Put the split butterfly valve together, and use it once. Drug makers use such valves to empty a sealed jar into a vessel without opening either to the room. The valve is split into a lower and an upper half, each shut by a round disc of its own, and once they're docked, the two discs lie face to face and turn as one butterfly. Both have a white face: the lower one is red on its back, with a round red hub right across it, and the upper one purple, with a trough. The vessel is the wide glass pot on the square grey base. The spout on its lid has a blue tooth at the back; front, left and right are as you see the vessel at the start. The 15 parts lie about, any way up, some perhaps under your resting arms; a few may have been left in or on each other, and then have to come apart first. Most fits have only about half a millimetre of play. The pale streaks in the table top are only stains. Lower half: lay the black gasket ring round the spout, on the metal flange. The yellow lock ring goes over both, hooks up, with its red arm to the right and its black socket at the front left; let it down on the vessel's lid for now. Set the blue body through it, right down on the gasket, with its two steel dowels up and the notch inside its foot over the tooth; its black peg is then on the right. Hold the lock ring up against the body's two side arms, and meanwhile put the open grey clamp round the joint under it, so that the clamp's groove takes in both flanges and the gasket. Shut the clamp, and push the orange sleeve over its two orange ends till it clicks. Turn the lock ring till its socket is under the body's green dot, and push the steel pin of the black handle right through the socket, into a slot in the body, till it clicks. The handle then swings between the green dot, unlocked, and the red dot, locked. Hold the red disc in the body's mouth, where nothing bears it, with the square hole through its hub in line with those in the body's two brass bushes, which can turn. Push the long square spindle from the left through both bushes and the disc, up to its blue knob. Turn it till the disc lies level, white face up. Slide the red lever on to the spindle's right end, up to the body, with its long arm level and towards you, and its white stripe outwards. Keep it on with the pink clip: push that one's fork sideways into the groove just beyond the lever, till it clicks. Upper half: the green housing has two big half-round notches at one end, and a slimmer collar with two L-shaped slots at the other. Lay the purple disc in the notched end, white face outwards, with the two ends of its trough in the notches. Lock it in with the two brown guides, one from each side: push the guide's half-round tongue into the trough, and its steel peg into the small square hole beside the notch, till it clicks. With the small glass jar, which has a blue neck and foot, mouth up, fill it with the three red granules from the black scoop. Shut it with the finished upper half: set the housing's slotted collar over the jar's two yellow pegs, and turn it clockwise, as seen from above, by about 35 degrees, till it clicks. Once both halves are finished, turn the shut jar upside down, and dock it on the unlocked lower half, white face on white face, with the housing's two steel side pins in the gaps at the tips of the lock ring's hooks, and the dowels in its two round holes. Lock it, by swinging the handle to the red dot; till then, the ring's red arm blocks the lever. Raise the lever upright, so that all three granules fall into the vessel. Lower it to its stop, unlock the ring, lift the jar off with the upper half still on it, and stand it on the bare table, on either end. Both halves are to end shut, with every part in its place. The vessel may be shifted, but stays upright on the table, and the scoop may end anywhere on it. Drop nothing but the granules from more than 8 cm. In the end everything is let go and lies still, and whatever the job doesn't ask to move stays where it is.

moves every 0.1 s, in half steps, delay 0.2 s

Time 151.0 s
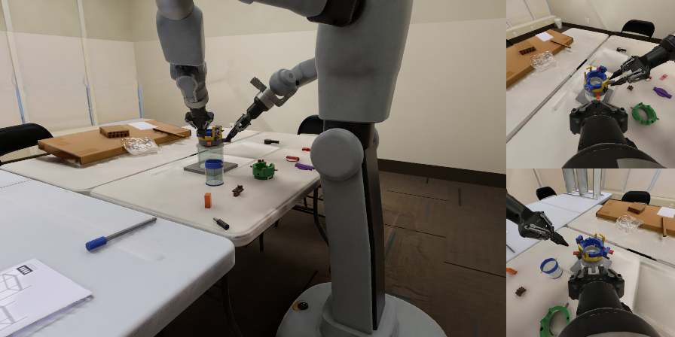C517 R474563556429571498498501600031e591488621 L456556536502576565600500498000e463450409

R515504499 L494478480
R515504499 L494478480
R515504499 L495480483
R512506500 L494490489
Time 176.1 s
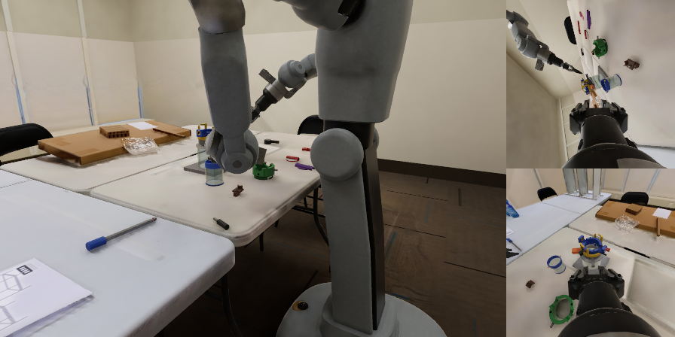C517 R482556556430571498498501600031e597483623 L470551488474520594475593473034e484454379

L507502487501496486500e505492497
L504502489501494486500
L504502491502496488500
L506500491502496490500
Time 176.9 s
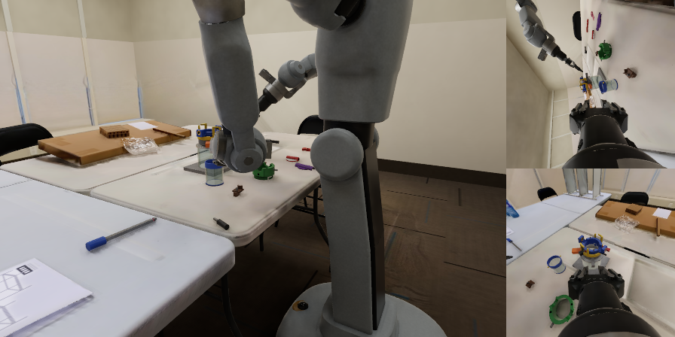C517 R482556556430571498498501600031e597483623 L471553483472523593493596474034e483451380

L503502493502496492500
L502502492500496492500
L503500493500498492500
L503500494502498492500
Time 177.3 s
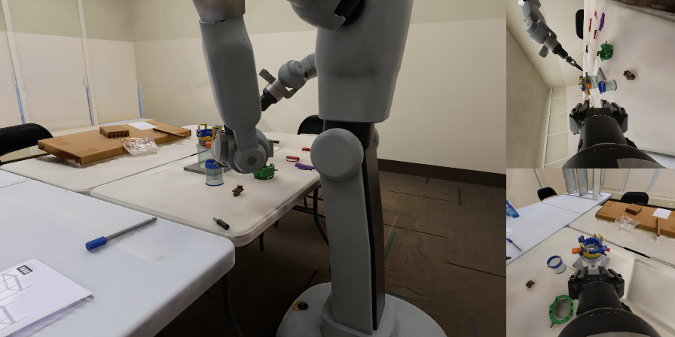C517 R482556556430571498498501600031e597483623 L472553481471524593499597474034e483450381

L503502493502496492500
L503500493502496492500
L505500493502498492500
L503500496
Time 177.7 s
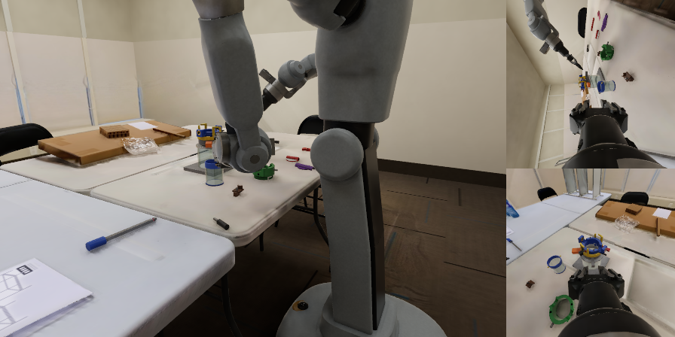C517 R482556556430571498498501600031e597483623 L472554480470526592505597475034e482449382

hold
hold
hold
hold
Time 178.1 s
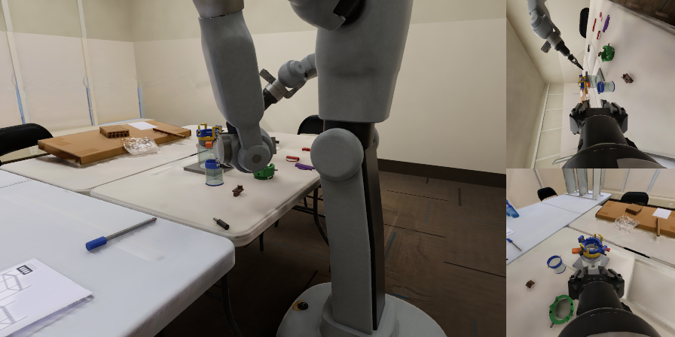C517 R482556556430571498498501600031e597483623 L473554479471526592508597475034e481448382

L502502488502494488500
L505506476504490478500
L509508475502490478500
L509508475502490478500
L509506475505490476500
L509508475505488476500
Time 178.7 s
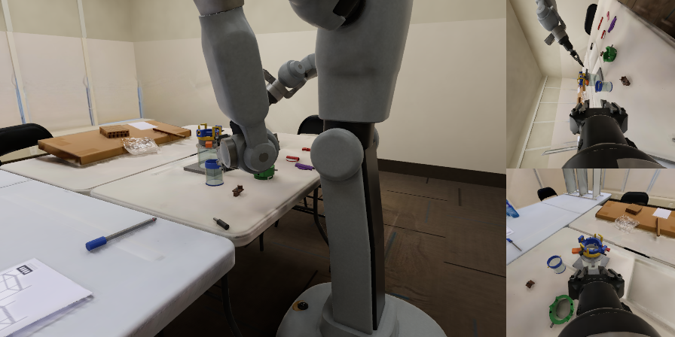C517 R482556556430571498498501600031e597483623 L473555475468528590523595479034e481448383

L509510475503488476500
L511510474505488476500
L509508475504490478500e507498493
L509512473504488478500e510498492
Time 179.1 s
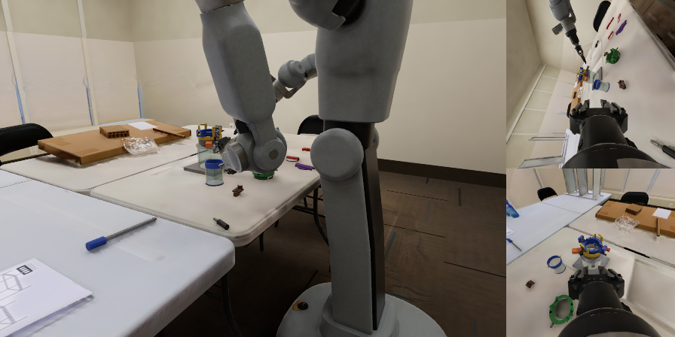C517 R482556556430571498498501600031e597483623 L474556469465531589540590485034e480447384

L505510474504488478500
L507510475504488478500
L507512473504488478500
L510512471505486476500
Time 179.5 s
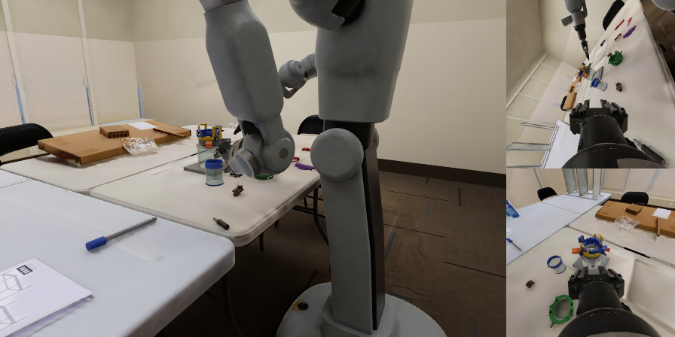C517 R482556556430571498498501600031e597483623 L475558464463533587555583492034e481446383

L507512473504488478500
L509512475504488478500e510498490
L507512473507486477500e513498486
L507510477506486479500
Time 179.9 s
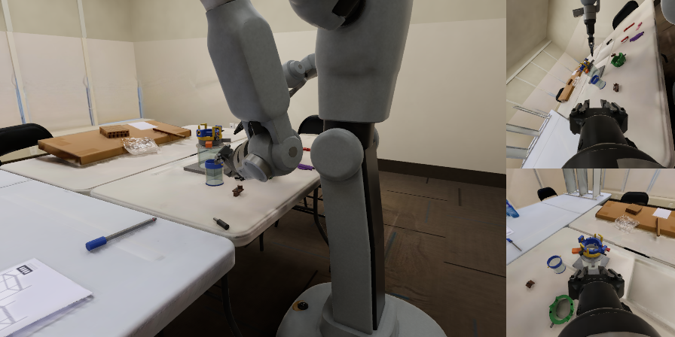C517 R482556556430571498498501600031e597483623 L477561459460536584568573501034e480446384

L505510474504486478500
L507512475507486477500
L510512478506488481500
L509512475506486481500
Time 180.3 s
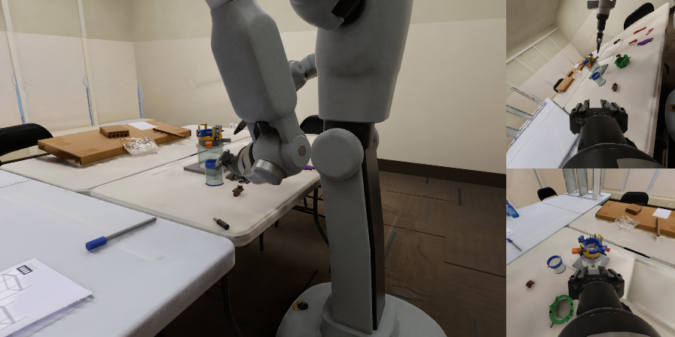C517 R482556556430571498498501600031e597483623 L477563454458539582579561512034e482447382

L509512473507484477500
L509512475506486479500
L509514477506488479500e512502488
L509514475507484477500e513502486
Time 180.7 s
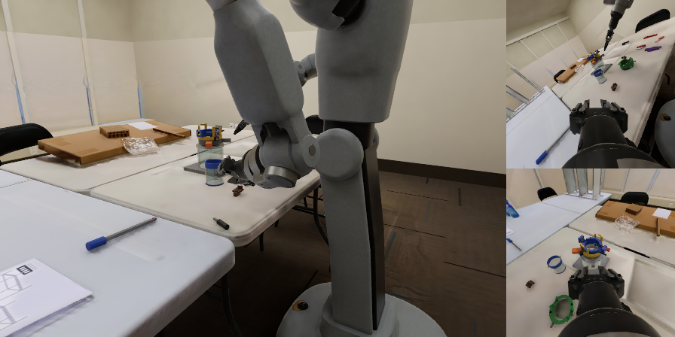C517 R482556556430571498498501600031e597483623 L478565449455541579585547524034e482447382

L504510478505486483500
L508510481508486481500
L508514479503480482500
L509510487502488490500
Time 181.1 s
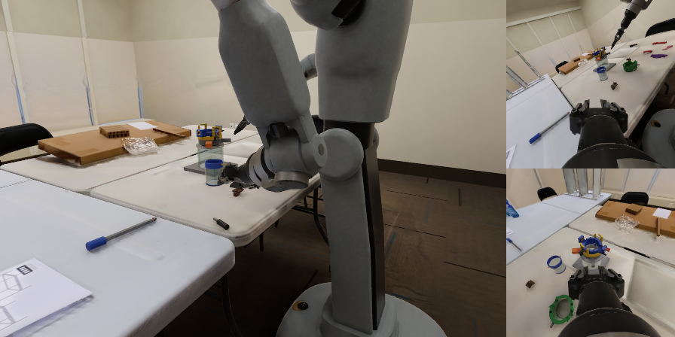C517 R482556556430571498498501600031e597483623 L480567444453544576588533535034e484448380

L506500501503498494500e566482452
L500498500507504495500e578476446
L499500496508498491500e596476437
L504508489512490482500e642482418
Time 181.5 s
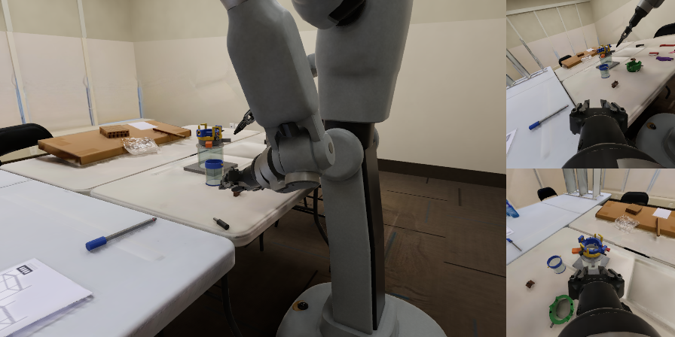C517 R482556556430571498498501600031e597483623 L481569441451547573587528541034e488447377

L507514483517482475500e711498399
L515516487519478475500e701514409
L525522495524476472500e691536419
L530526502526476472500e668550435
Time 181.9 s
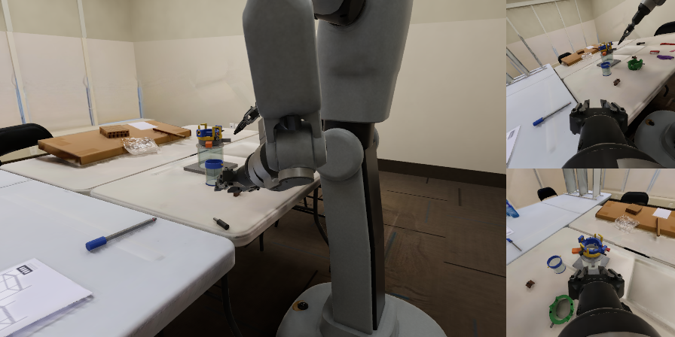C517 R482556556430571498498501600031e597483623 L478569436452550572588525541034e503441368

L529528499523478476500e629552456
L518524491516484483500e582538477
L506518481508490489500
L501512482503494494500
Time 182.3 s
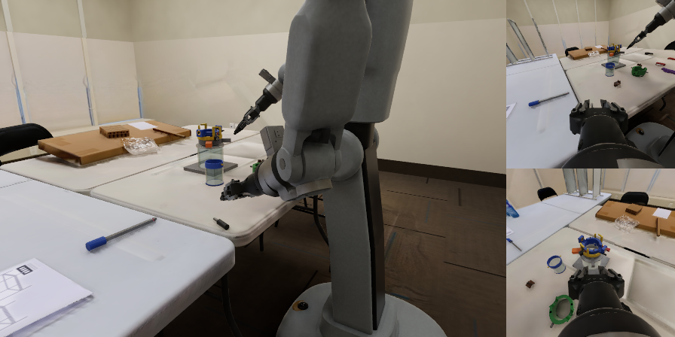C517 R482556556430571498498501600031e597483623 L482573434450549571584507554034e527445359

L505512487e538512493
L504514489e551518492
L501516484
L501516486500498498500
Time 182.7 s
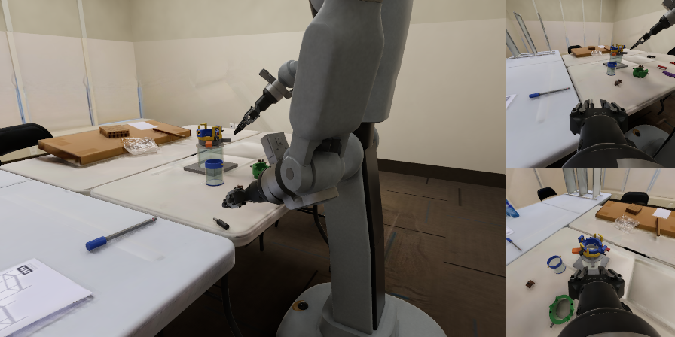C517 R482556556430571498498501600031e597483623 L483576431449549571582502557034e534449358

L504514489e547518497
L504512491e566522497
L500510488
L500508492
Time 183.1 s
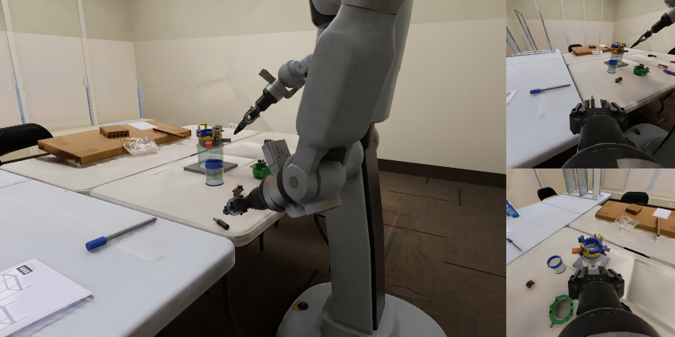C517 R482556556430571498498501600031e597483623 L484578428449549571581501558034e541452357

L503508493e549518501
L503508494e563524502
L498506491
L495506495
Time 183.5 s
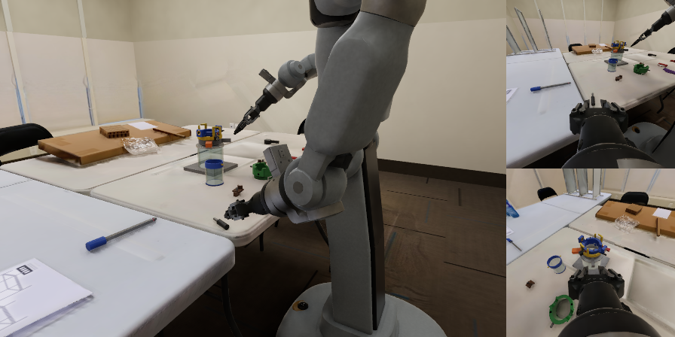C517 R482556556430571498498501600031e597483623 L485580427449550571581501558034e549455357

L499508494e549522508
L503506494e563528510
L498504491
L495506495500498500500
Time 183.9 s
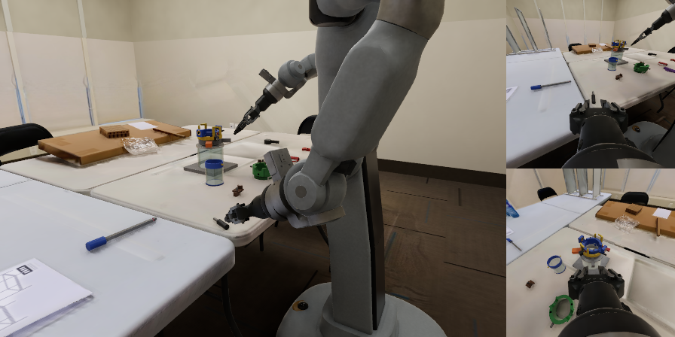C517 R482556556430571498498501600031e597483623 L485582426449550571581501558034e557459358

L499508494e539522510
L503508493e550526514
L498504491
L497502495
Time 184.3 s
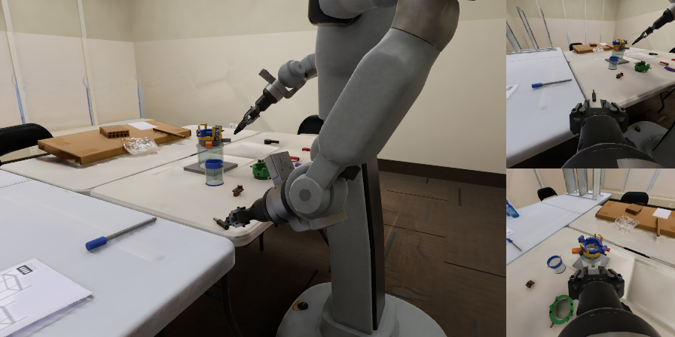C517 R482556556430571498498501600031e597483623 L485583425449550570581500559034e563463359

Le511508504
Le511506504
hold
hold
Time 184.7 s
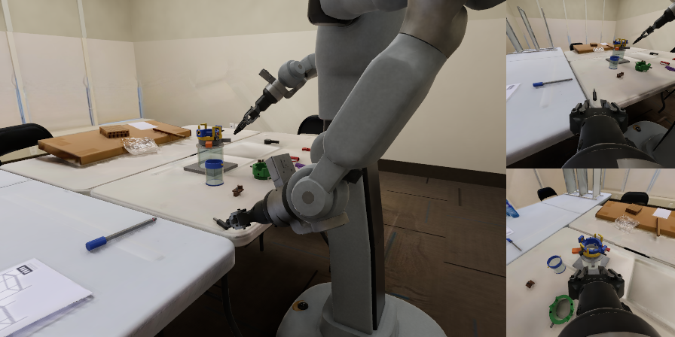C517 R482556556430571498498501600031e597483623 L485584424449550570581501559034e567465360

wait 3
L494506509
L491510515
L490510518
L491510517e522530510
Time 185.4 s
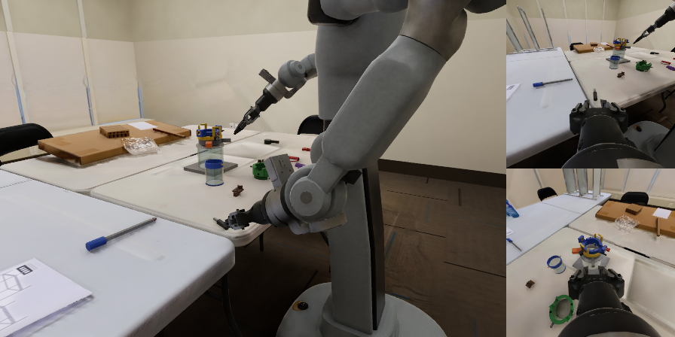C517 R482556556430571498498501600031e597483623 L484584424448550570581501559034e568466361

L493508517e528532512
L489504512
L491502513
L494504511
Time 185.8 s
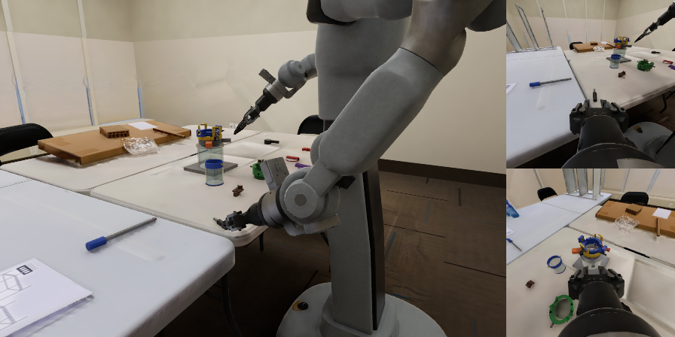C517 R482556556430571498498501600031e597483623 L483587427449550570581501559034e571471362

L496506511e513520509
L496506511e517522509
L495504507
L493502507
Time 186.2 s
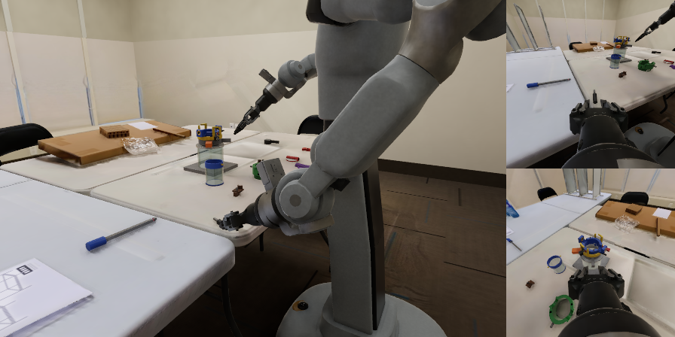C517 R482556556430571498498501600031e597483623 L481588429449550570581501559034e571474363

L495504507
L497506507
L497506507e507516505
L497506506e509514506
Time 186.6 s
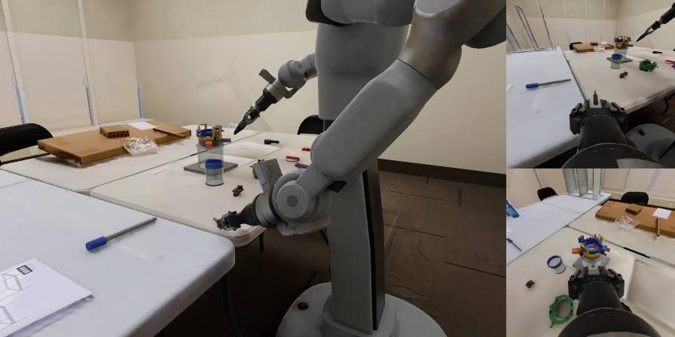C517 R482556556430571498498501600031e597483623 L480588431448549570581501559034e572476363

L495504505
L495504505
L497504507
L498506508
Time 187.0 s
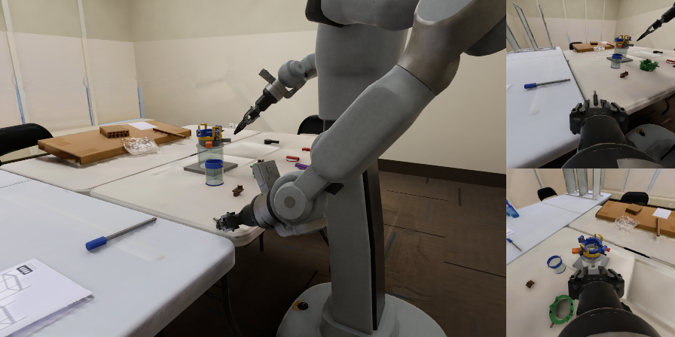C517 R482556556430571498498501600031e597483623 L479589432448549570581501559034e573478364

L499504506
L499502504500500498466
L500502500500500498466
L502500502502500500477e506506503
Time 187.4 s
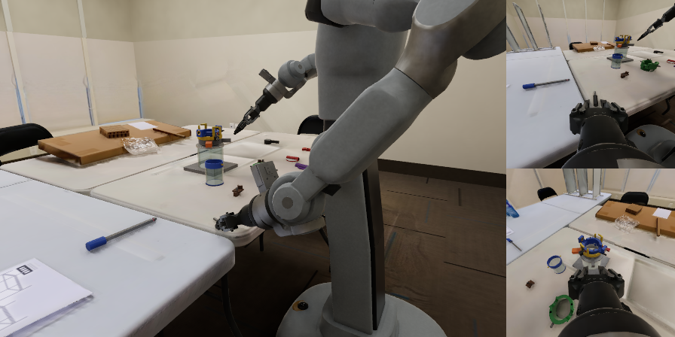C517 R482556556430571498498501600031e597483623 L478590433449550570581501559029e573479364

L502500502500500500487e507506503
L500500500500500500487
L500500500500500500487
hold
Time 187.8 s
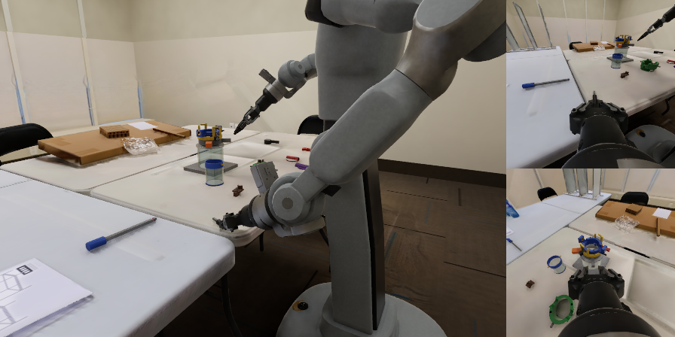C517 R482556556430571498498501600031e597483623 L479590433449550570581500559014e573480365

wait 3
L500486500
L500472500
L500446500
L502430502
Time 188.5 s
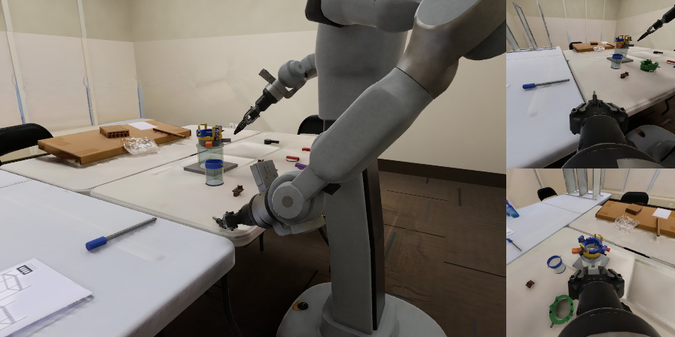C517 R482556556430571498498501600031e597483623 L478588433449550570581500559014e573478364

L501452504
L501482506
L502498502
hold
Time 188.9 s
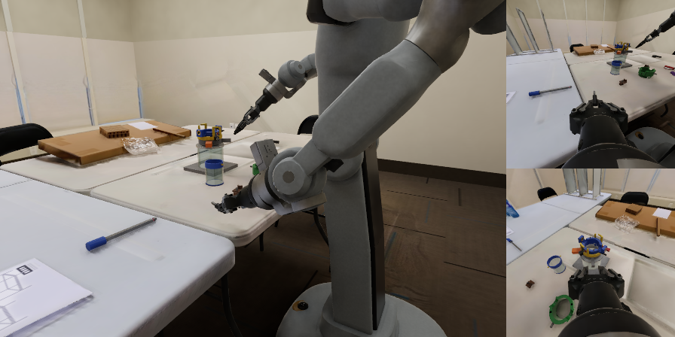C517 R482556556430571498498501600031e597483623 L478579433448549570581501559014e575471364

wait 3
L497498495e494494497
L484490478496500497490e480480490
L465482459491502496490e459458480
L447472449489502496490e434442475
L430462454489504494490e411430475
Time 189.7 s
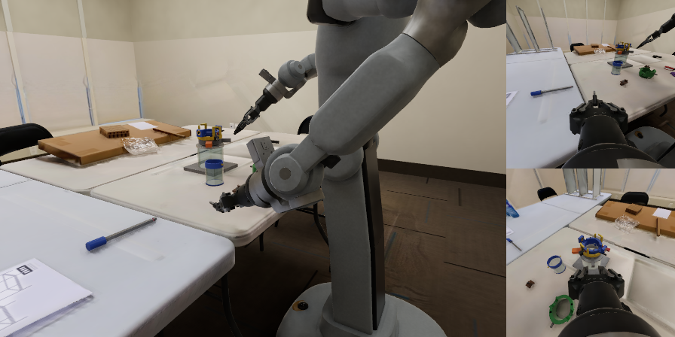C517 R482556556430571498498501600031e597483623 L476577430449551569581500559014e572467362

L416458469489506492490e390426479
L407456504492510490490e368428486
L409462547498512487490e349438499
L418472594505512483490e338458513
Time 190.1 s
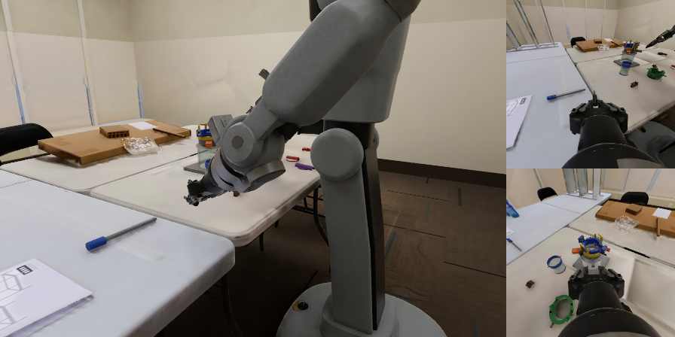C517 R482556556430571498498501600031e597483623 L461569423454559567582499557014e552454358

L439486637513512476490e334482527
L467500677522512470490e335512539
L501512706528510463490e344544549
L532516722533508456490e363570557
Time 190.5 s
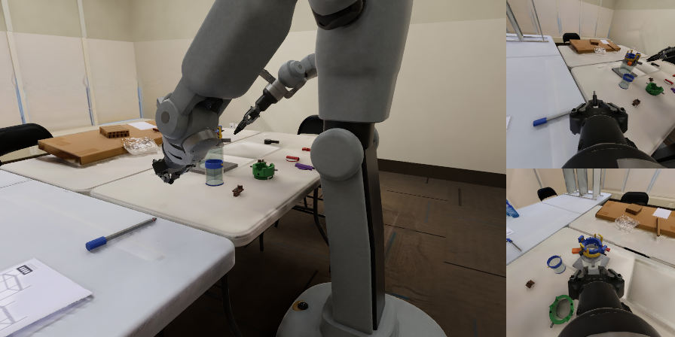C517 R482556556430571498498501600031e597483623 L445564446468559574585482550014e520448361

L558512723538504450490e387594559
L575506710539498446490e416612557
L583498689538494442490e445620554
L580486664538490442490e470622547
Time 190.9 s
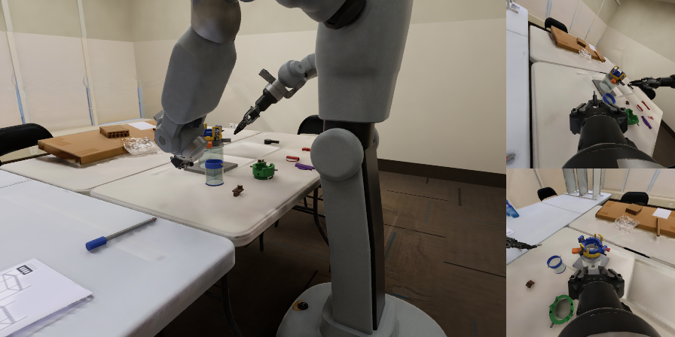C517 R482556556430571498498501600031e597483623 L453566492489545589573443538014e493463372

L567480635535488448490e492612541
L552478608530488453490e506600534
L536478578524490460490e515580525
L521482551516492471490e517558516
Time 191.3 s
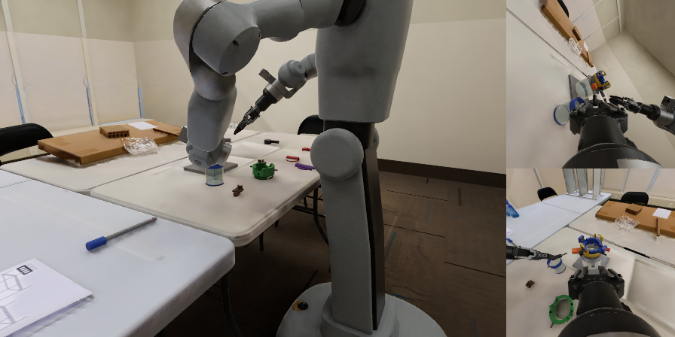C517 R482556556430571498498501600031e597483623 L469563525496522597540411522014e487486382

L507492526509494483490e513532509
L500498510503496494490e504512503
hold
hold
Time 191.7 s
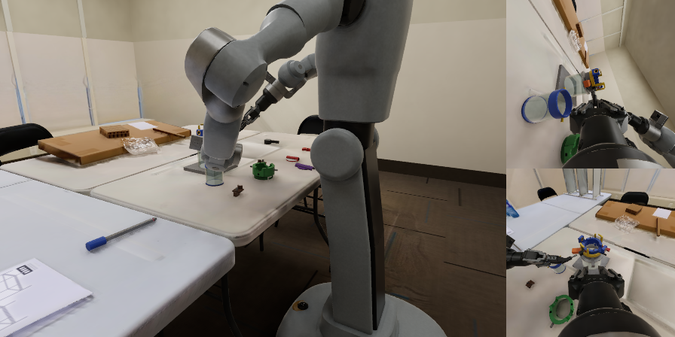C517 R482556556430571498498501600031e597483623 L474559535494513599522403514014e489497385

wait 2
L502500500498496502490
L506500503498492502490
L511498504
L507500503
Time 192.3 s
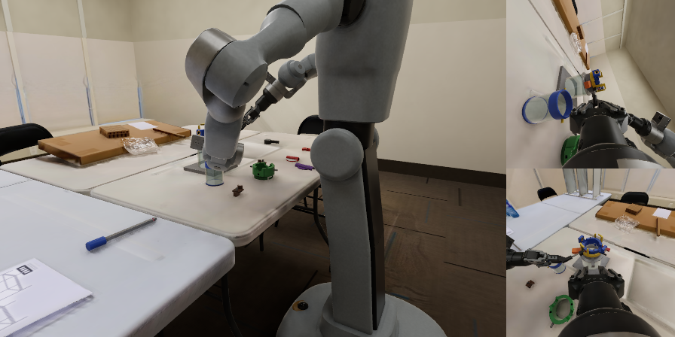C517 R482556556430571498498501600031e597483623 L473559535491514599523404515014e489497385

hold
L499502504
L497502506
L495502507
L493502507
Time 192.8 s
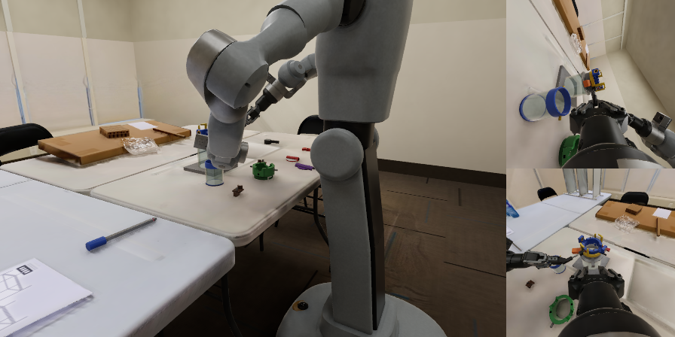C517 R482556556430571498498501600031e597483623 L474559536490514599522404515014e490498385

L495500507
L495500505
L495500505
L493500507
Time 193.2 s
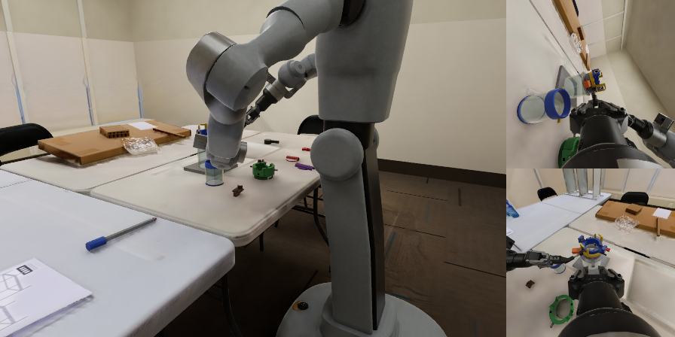C517 R482556556430571498498501600031e597483623 L473559537490514599522404516014e490499386

L492500509
L490500508
L493502505
L493502505
